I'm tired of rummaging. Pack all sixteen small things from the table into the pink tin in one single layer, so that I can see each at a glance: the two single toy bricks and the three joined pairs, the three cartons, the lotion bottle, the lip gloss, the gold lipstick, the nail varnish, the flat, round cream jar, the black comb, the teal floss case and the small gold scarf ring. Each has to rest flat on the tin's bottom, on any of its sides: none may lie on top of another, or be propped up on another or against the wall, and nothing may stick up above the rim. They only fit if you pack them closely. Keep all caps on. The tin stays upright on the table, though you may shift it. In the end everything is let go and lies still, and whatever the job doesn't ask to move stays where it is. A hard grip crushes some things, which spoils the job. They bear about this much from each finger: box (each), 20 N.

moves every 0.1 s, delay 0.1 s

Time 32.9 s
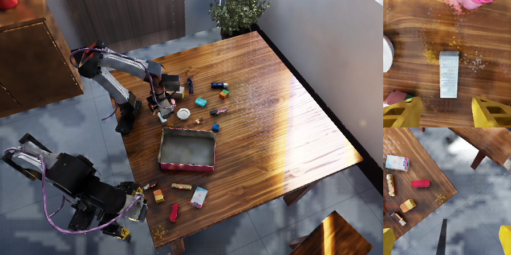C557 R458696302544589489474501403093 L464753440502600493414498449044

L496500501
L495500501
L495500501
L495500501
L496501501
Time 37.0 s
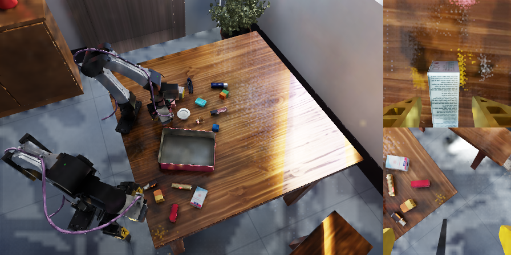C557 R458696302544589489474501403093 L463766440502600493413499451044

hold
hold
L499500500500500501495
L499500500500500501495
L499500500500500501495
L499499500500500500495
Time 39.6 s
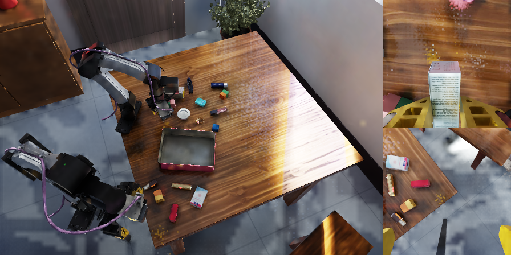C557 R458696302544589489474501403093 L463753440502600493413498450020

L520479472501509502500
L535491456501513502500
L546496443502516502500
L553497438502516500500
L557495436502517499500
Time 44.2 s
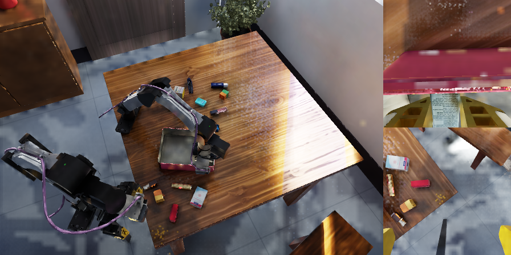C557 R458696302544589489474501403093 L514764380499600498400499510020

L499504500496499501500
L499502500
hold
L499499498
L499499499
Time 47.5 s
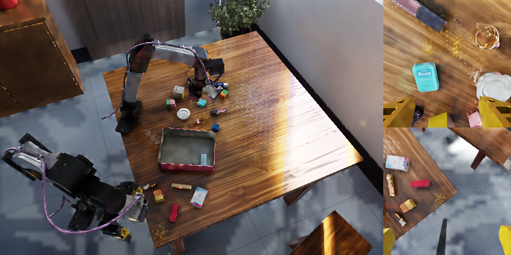C557 R458696302544589489474501403093 L511748458503600494442497418057

L502523526502493500500
L500523514501497502500
L500520507501498503500
L500515505
L500512505
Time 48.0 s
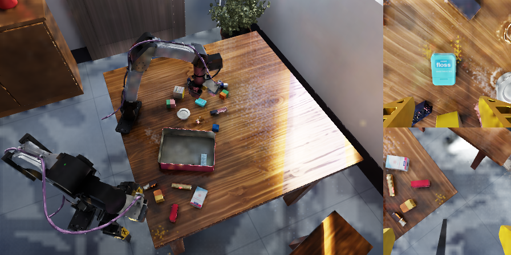C557 R458696302544589489474501403093 L512750466505600495449498414057

L499512505
L499512504
L498510504
L498507504
L499502504
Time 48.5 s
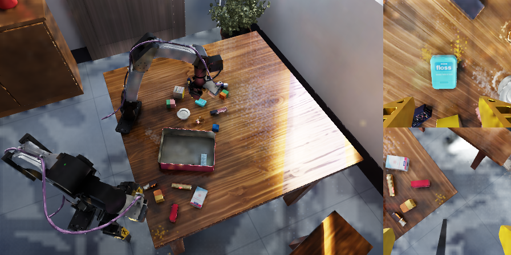C557 R458696302544589489474501403093 L512753466504600494449497414057

L500500503
hold
hold
hold
hold
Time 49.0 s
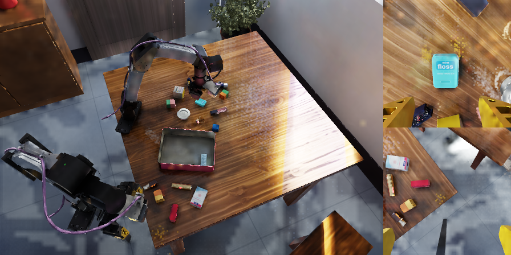C557 R458696302544589489474501403093 L512753466504600495450498414057

L502504501500500499500
L504507502501500498500
L505518502501500497500
L504525503
L504522502
L505519503
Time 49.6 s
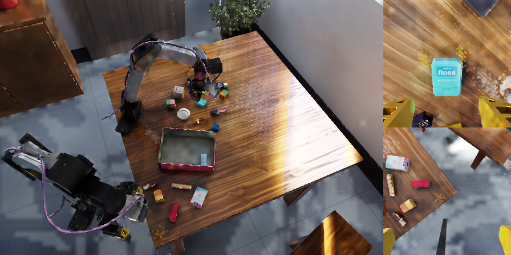C557 R458696302544589489474501403093 L512759467504600496450498413057

L505514502501501497500
L503514502
L502513501
L502512501
L502508501
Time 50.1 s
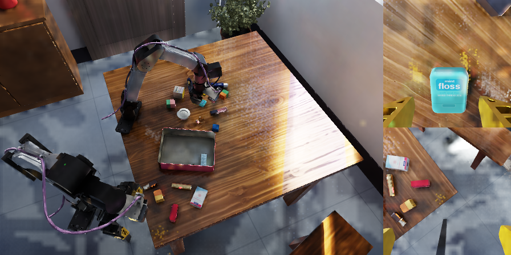C557 R458696302544589489474501403093 L512765467505600496450499413057

L500506501499501500500
L498506500
L496508499499501502500
L496507499
L497505499
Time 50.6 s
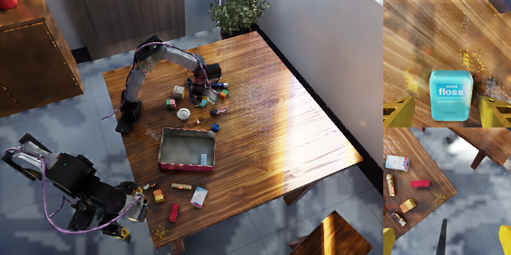C557 R458696302544589489474501403093 L512767468505600496451499413057

L498503498
L499501499
L499501499
L499501499
hold
hold
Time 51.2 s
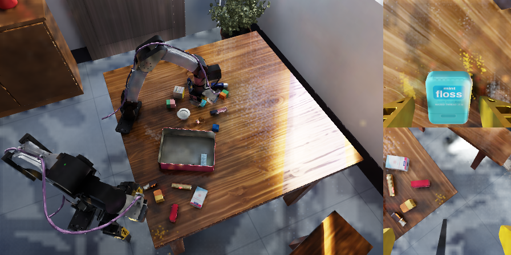C557 R458696302544589489474501403093 L511768467504600496451498413057

hold
hold
L499500500500501500473
L500500500500500500473
L500500500500500500485
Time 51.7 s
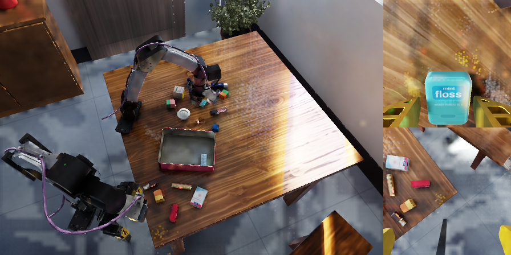C557 R458696302544589489474501403093 L511768467504600496450498413040

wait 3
L496491499499500502506
L492482497499500503500
L490460497498500505500
L488438496498500505500
L492425489499503502500
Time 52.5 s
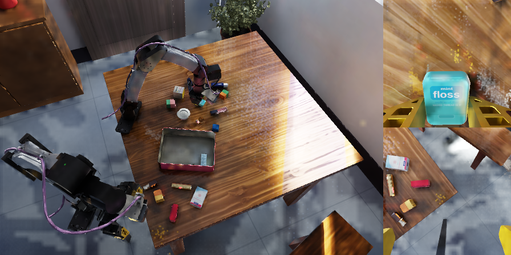C557 R458696302544589489474501403093 L510766467501600495450496413034

L490423481500507499500
L481441458501516499500
L475460439501524500500
L467477423501530501500
L460487420502532503500
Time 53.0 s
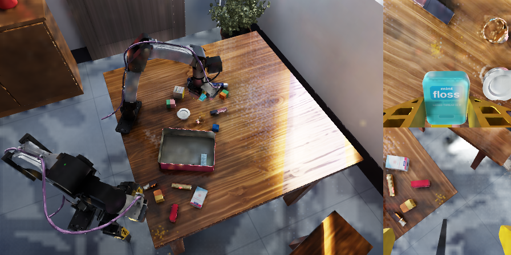C557 R458696302544589489474501403093 L509747456504600496437500422034

L458491422502531503500
L460489425502530502500
L461489427502530502500
L460489428503530502500
L459490429503530502500
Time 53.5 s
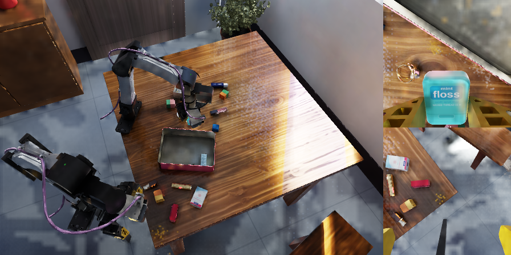C557 R458696302544589489474501403093 L496747422499600497410498457034

L459490430503529501500
L461491434503527501500
L464491436504526501500
L475494446503519500500
L483499457502513500500
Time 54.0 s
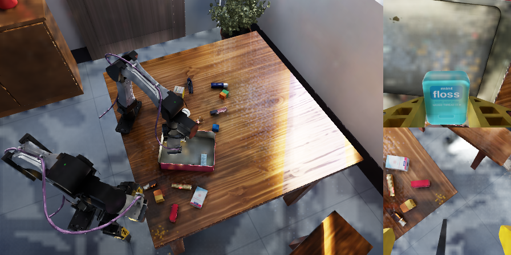C557 R458696302544589489474501403093 L482746391499600499400499500034

L487507476502505500500
L491512486502500500500
L495507491
L497504494
L498501496
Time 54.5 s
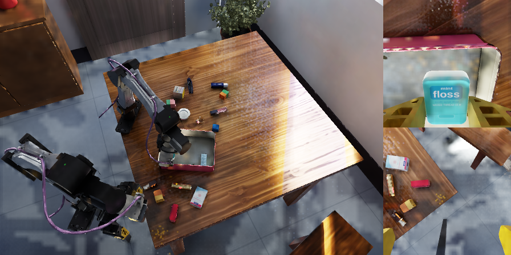C557 R458696302544589489474501403093 L478750382498600502401498510034

L498500498
L497500498
L497500498
L497500498
L498500499
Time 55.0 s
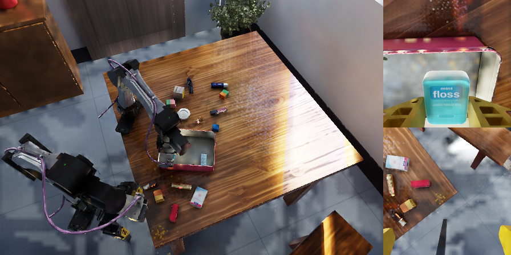C557 R458696302544589489474501403093 L478750382498600502400498509034

hold
hold
hold
L500507500499501501500
L501513500497500501500
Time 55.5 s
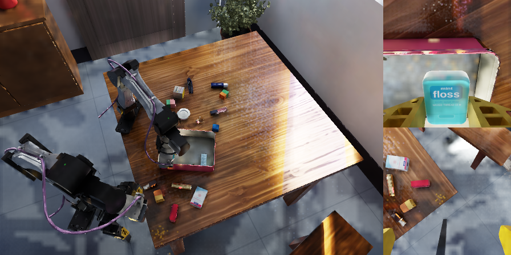C557 R458696302544589489474501403093 L478750382498600502400498508034

L503522497494500500500
L506525492491501499500
L508518489490501498500
L508515488490501499500
L507513489490501500500
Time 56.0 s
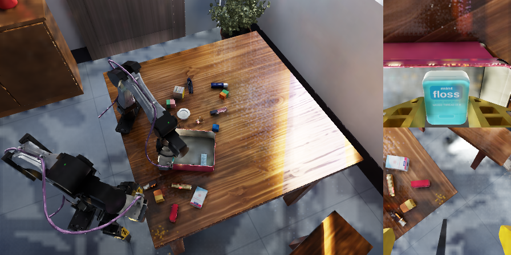C557 R458696302544589489474501403093 L477758382500600500400500507034

L504511491492501501500
L503511493493501502500
L502510492493502502500
L502510493493502502500
L501510494494502502500
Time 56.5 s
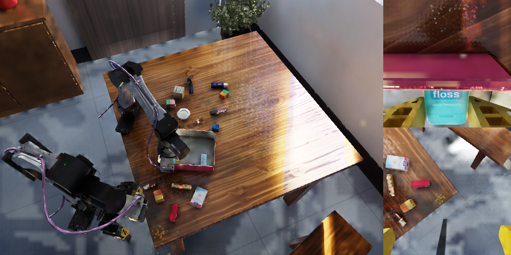C557 R458696302544589489474501403093 L478763381501600495400501507034

L502507494494502502500
L501506496495502502500
L499505498496502503500
L498505499497502503500
L499503499497502503500
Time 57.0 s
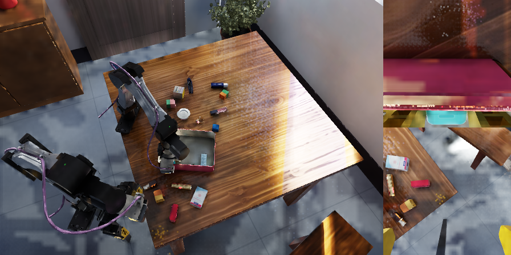C557 R458696302544589489474501403093 L478766381500600494400501507034

L500502498496502503500
L500501497496502502500
L500501497496502502500
L500500497496502502500
L500499497496502502500
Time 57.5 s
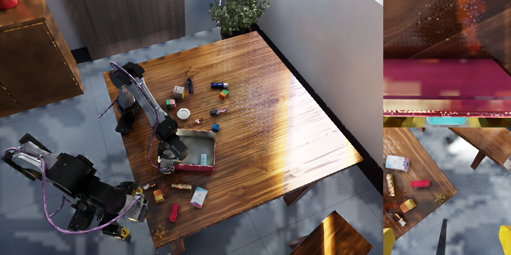C557 R458696302544589489474501403093 L477767381500600494400500507034

L500499498497502502500
hold
hold
hold
L500500499500500500514
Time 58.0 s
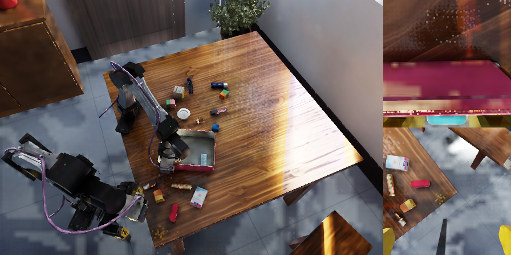C557 R458696302544589489474501403093 L477767380498600491400498509034

L501500500500499500510
L501500500500499500505
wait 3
L498492503502499501500
L495486505503499502500
L494467507504499503500
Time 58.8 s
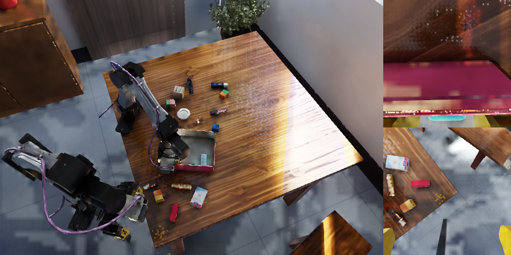C557 R458696302544589489474501403093 L477767380497600491400498509044

L493449508504500503500
L497436508502497501500
L498431511501494500500
L502448526500480499500
L505467540500468498500
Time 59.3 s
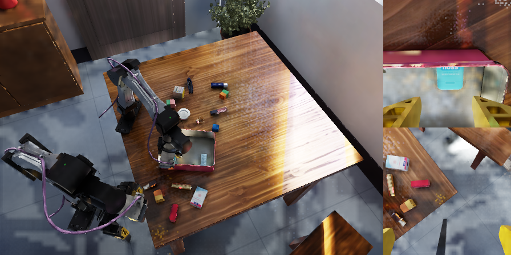C557 R458696302544589489474501403093 L479752380498600491400498506044

L505483558502454500500
L503491568503445501500
L504493571503440501500
L505493571504438500500
L507493570504437500500
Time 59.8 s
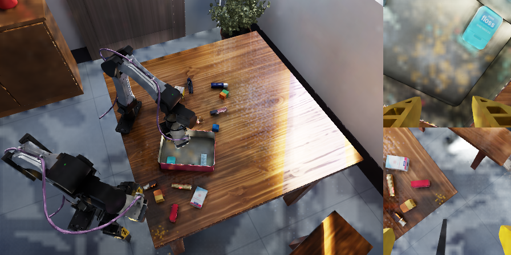C557 R458696302544589489474501403093 L483747402502599490414496449044

L507494570504437500500
L505495570504437500500
L504494570504437500500
L504493569504438500500
L504493569505438500500
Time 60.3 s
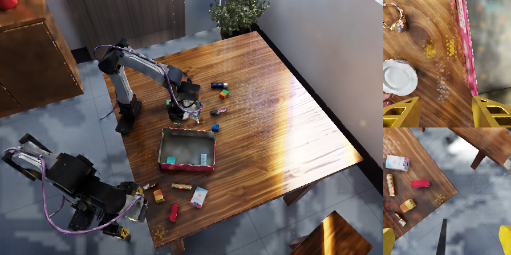C557 R458696302544589489474501403093 L488747429506600493477495403044

L503494569505438501500
L503494568505438502500
L506495568504438503500
L508494568504438503500
L507494568504438503500
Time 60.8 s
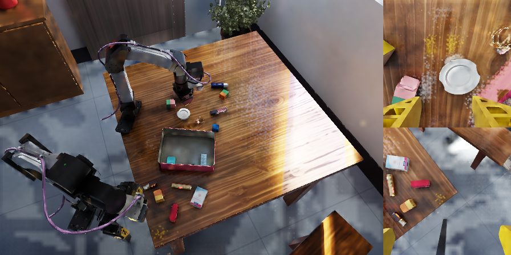C557 R458696302544589489474501403093 L491748455507600499553495416044

L505493567504438504500
L504494566503438505500
L503494565503437505500
L502498558503445504500
L501502551503453504500
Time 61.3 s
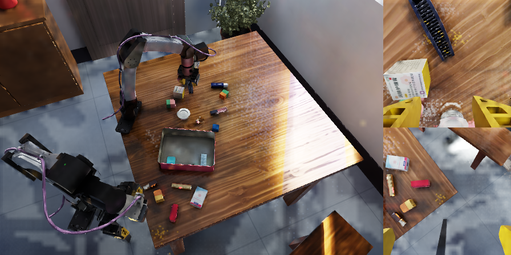C557 R458696302544589489474501403093 L496748482505600502597495477044

L498510536503468505500
L496516526503481505500
L494511515503490505500
L497503511505494503500
L498498509505496502500
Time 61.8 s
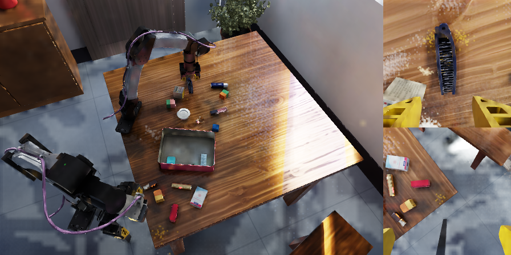C557 R458696302544589489474501403093 L497754492501600501600499509044

L498497508505497502500
L498497508505498502500
L498497508505498502500
L498497507505498502500
L499497506504499501500
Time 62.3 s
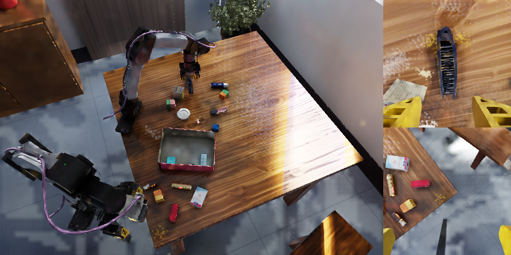C557 R458696302544589489474501403093 L496754493500600503599500511044

L500497504
L502497502
L502498501
L502498500
L502498499
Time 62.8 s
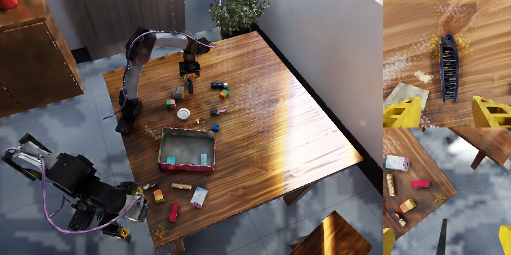C557 R458696302544589489474501403093 L496754494499600505599500512044

L501498499
L501499499
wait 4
L502503500
L504506501501500499500
L506517501501499498500
L506525501
L502528499
L499531497
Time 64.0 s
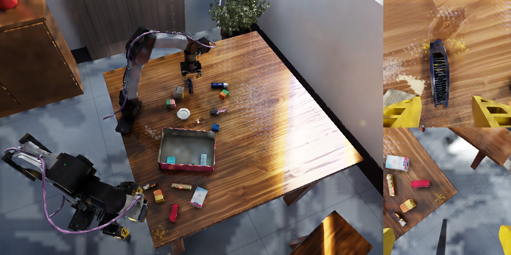C557 R458696302544589489474501403093 L499755496503600508599496513044

L497531495498500503500
L496529494498500503500
L495527494498500503500
L496525494498500503500
L495521494497500503500
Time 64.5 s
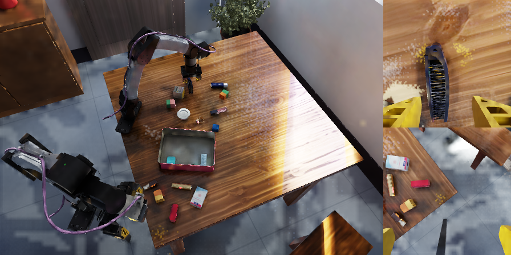C557 R458696302544589489474501403093 L499761496503600508599496513044

L494521493497500504500
L491521491496500505500
L489523490496500506500
L489521490496500506500
L491519491496500505500
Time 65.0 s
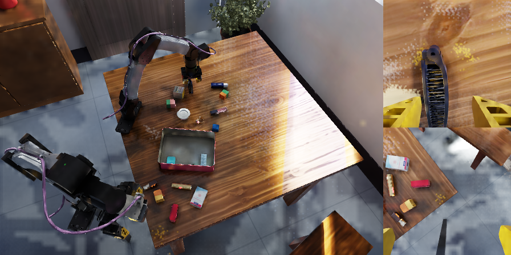C557 R458696302544589489474501403093 L499764496503600508599496514044

L492516492497500504500
L492515492497500504500
L492515492497500504500
L492514492497500504500
L493512492497500504500
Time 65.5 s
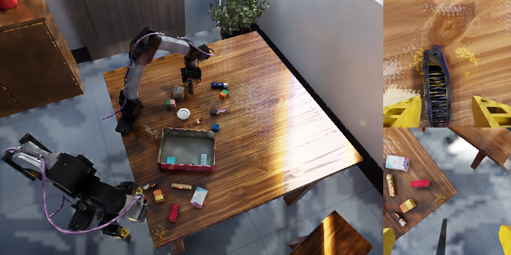C557 R458696302544589489474501403093 L498765496502600508599497514044

L496508495498500503500
L499503497
hold
hold
hold
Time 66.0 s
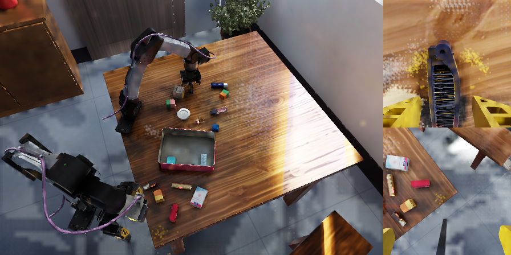C557 R458696302544589489474501403093 L497768494499600506599500514044

L499499500500500500475
L499499500500500500475
L499499500500500500486
hold
hold
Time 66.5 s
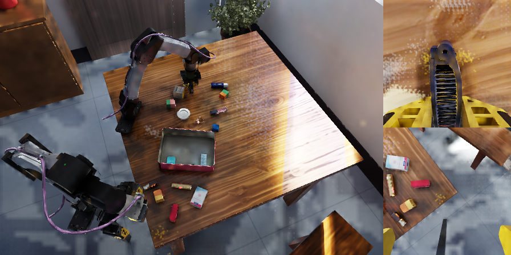C557 R458696302544589489474501403093 L497768494499600506599500514023

hold
L496491497499500502506
L492483495498500503500
L490461494497500504500
L490439493497500504500
L497425496499502501500
L500420496500505497500
L497439483500518496500
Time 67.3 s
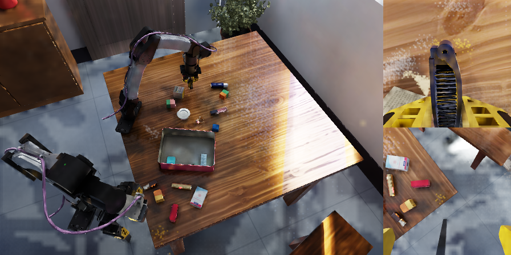C557 R458696302544589489474501403093 L497756494496600504599503514023

L495460470500531496500
L490477454499547498500
L487487446498557499500
L487490444497562499500
L489489446497565498500
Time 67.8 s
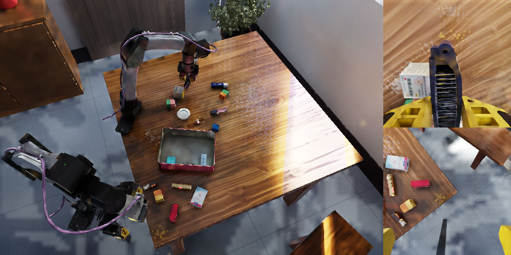C557 R458696302544589489474501403093 L494746481498600505596503471023

L491489447497566497500
L491490447497566496500
L491490447497566497500
L490491447496566497500
L491491447496566497500
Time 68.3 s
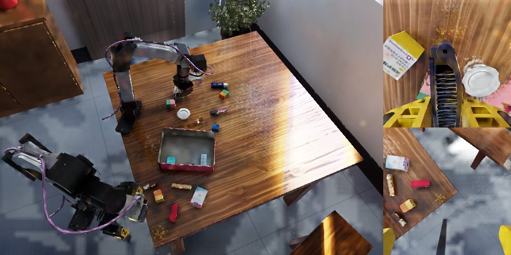C557 R458696302544589489474501403093 L489745460498600502546503411023

L488492447496566498500
L488492446496566498500
L487492446496566499500
L486493447497565500500
L485493448497565500500
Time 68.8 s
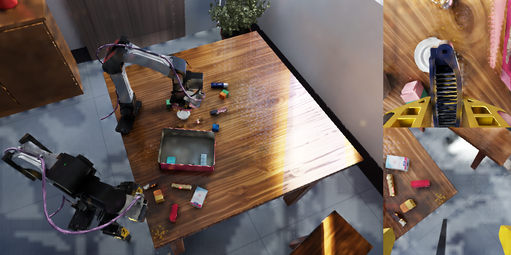C557 R458696302544589489474501403093 L486745439498600502467501406023

L484493448498564501500
L484492449498564501500
L484492449498564501500
L486492450499563501500
L490496455499555500500
